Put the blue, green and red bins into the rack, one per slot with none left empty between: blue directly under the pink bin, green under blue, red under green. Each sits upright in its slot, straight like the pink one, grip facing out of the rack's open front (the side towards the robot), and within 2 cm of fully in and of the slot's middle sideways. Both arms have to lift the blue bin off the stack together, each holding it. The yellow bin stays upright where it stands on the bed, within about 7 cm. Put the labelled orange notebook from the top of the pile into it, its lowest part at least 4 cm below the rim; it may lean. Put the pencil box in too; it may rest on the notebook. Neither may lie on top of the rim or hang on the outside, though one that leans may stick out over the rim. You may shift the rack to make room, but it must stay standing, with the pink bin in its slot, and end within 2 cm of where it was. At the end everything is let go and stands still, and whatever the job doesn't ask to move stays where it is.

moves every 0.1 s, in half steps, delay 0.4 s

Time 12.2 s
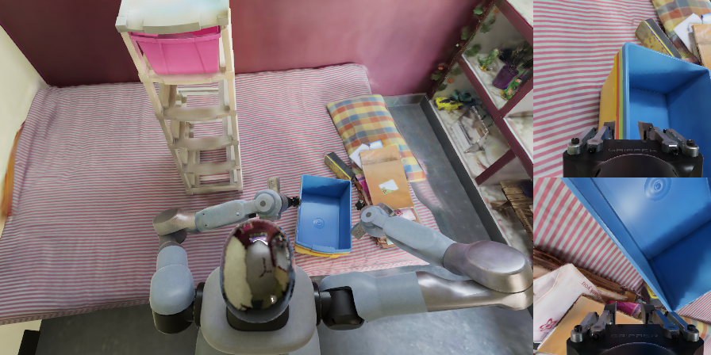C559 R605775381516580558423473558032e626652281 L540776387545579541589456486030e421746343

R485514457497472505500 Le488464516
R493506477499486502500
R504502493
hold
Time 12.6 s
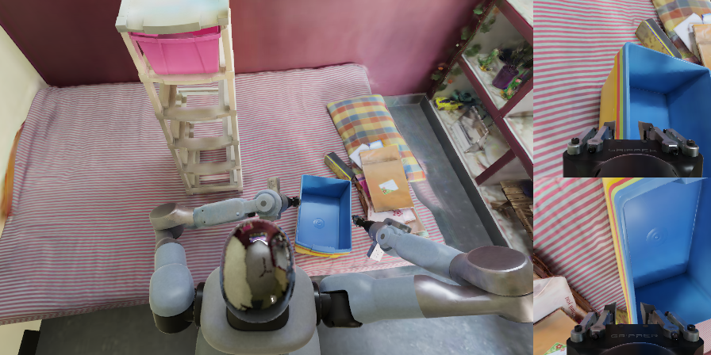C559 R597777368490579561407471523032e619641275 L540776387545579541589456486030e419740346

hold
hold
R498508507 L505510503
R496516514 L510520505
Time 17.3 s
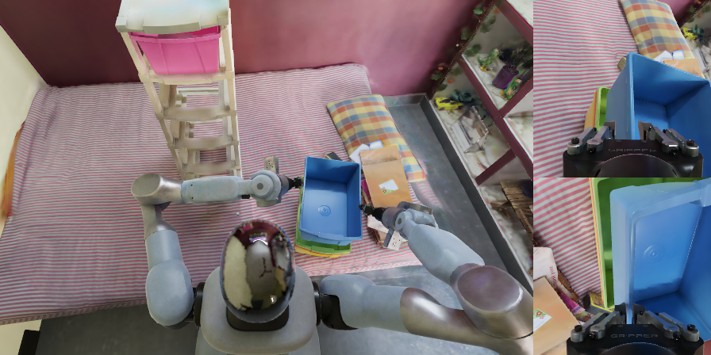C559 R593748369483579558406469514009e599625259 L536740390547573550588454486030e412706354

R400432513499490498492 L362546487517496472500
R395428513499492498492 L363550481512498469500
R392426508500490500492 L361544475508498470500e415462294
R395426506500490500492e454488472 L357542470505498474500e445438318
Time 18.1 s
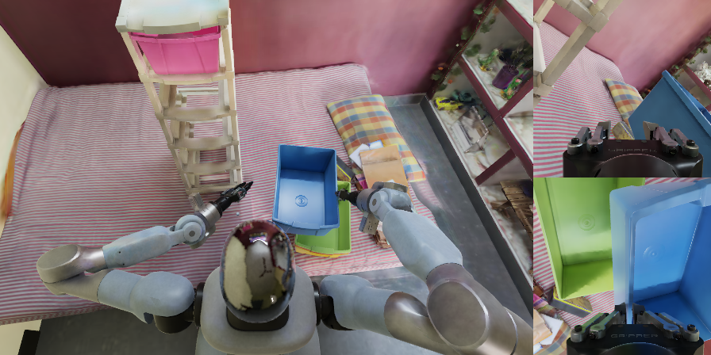C559 R565727372479580556406469510009e583618254 L486744392561525575565430470043e363708293

R401416503504490499492e506506486 L365476468500494487500
R393414499504490501492 L367470469498494488500
R396414500504492499492 L369460473498494488500e531412449
R399416499504492499492e493496506 L368456477498494488500e532418461
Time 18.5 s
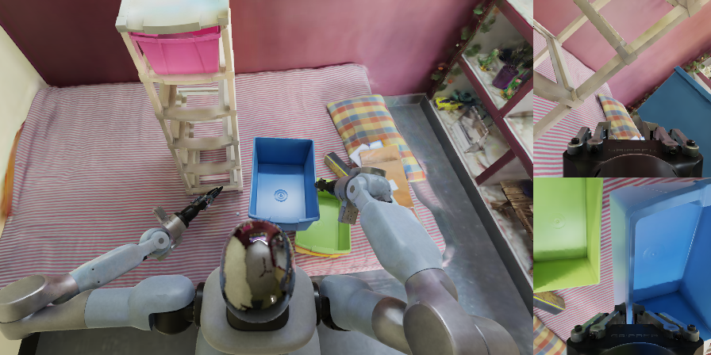C559 R544713372476581554405469504009e573616249 L458743385563511576553422467043e360690268

R399414499504492499492e517498516 L369456481495496489500
R393412497503490503492 L368452485492498486500
R395414498502492501492 L366448492491500484500
R400414501502494499492e482486530 L365446497488500483500
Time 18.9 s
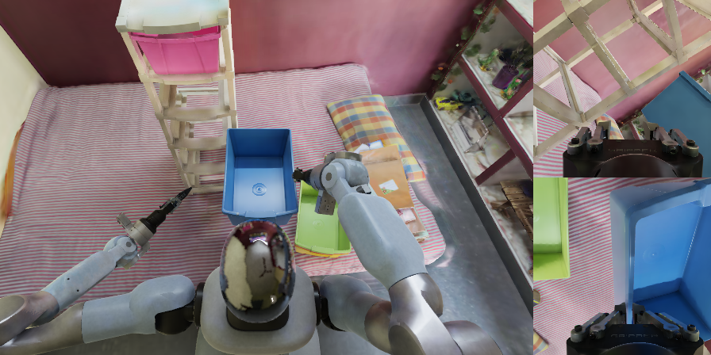C559 R523697371474581553405470499009e567616246 L432734379562503578545417468043e365674253

R399412505e497486547 L366446500486500481500e505476511
R392410508503496503492 L370448504485502479500e500478527
R399416512505498503492 L395466504485502484500
R410422513e486486558 L418476506488500487500
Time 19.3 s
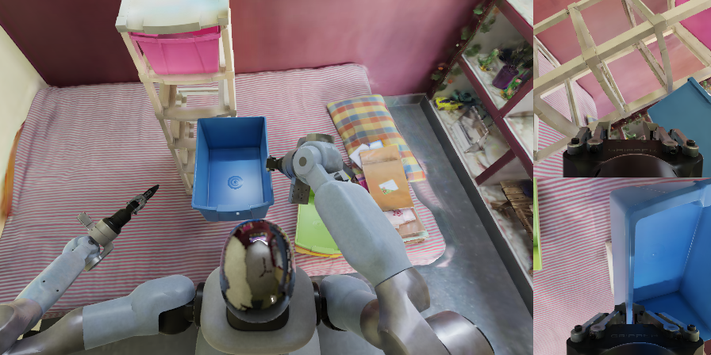C559 R503681370471580552405470494009e563614249 L407723375563501578534410473043e370665248

R431438513e516488568 L461488503494500493500
R440452508502496506492 L486498502e501488518
R468474505 L501504502e501486516
R489488503e507498515 L500506500
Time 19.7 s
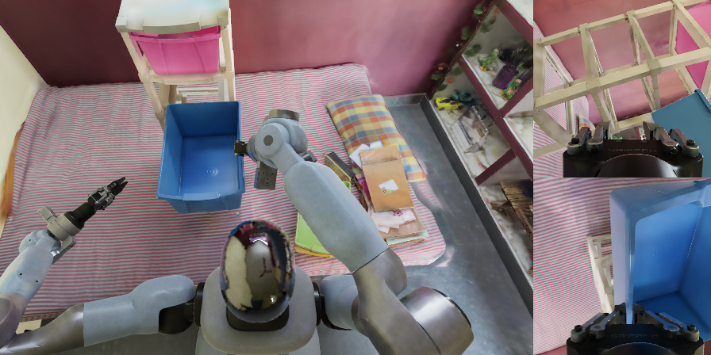C559 R484666371471580553405470493009e557612256 L385713375564500577521404482043e370662251

Re512500513 L500504500
hold
R500496500
R501496502
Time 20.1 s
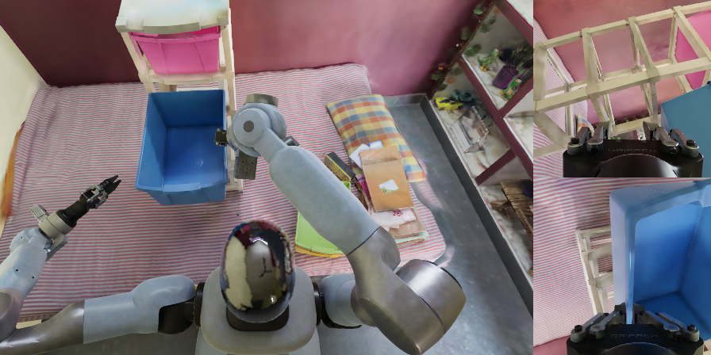C559 R475659372470579554405469492009e557610265 L381712376564500577520404483043e370661253

R501496502
R501496502
R501496502
R501496502
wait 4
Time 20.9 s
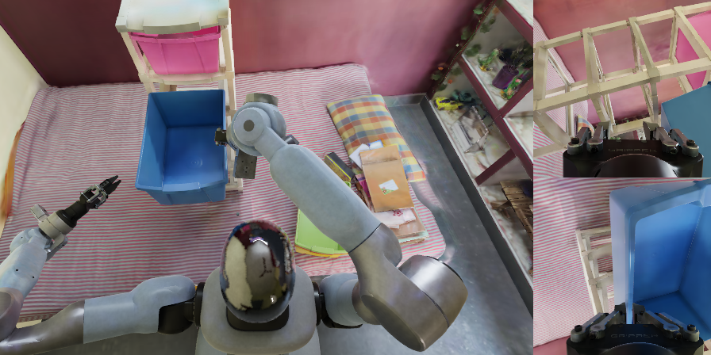C559 R475658373469579554405469492009e558610266 L381712376564500577520403483043e370661254

R499500504
R499500511
R499502517502502501492e529500541
R498502521e538500551
R494502514
R494498514
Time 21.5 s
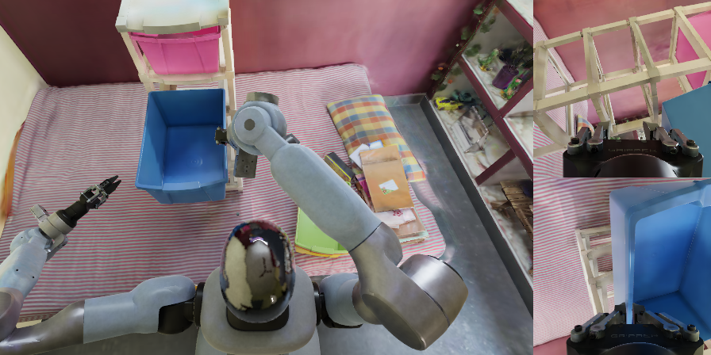C559 R475658373469579554405469492009e559610267 L381712376564500577520403483043e370661254

R497494518e525504547
R498496520e531506560
R493498519
R493498519
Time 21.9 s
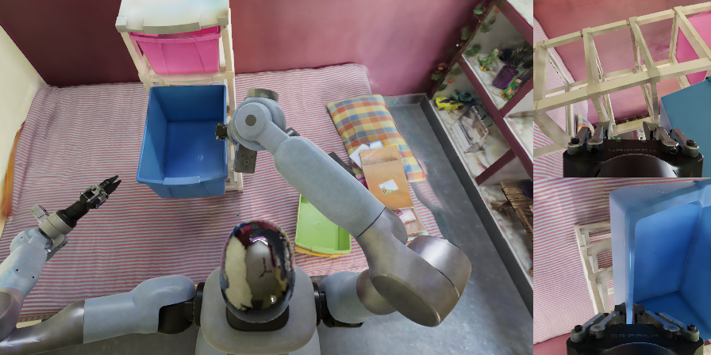C559 R474658377469578555406468492009e564610275 L381712376564500577520403483043e370661254

R495500518e518508547
R496502516e525512555
R493502506
R496500499
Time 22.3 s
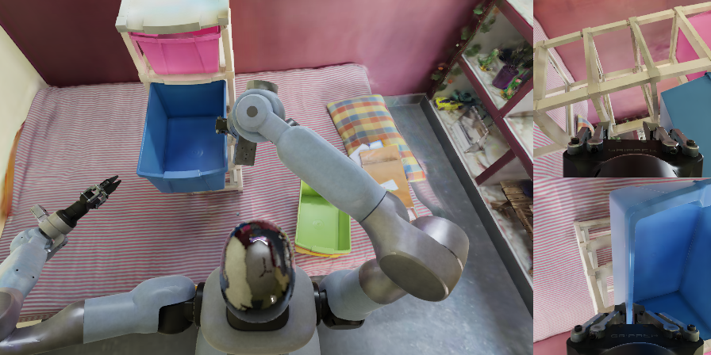C559 R474657381469578555406468492009e567611283 L381712376564500577520403483043e370661254

hold
hold
hold
R497500511
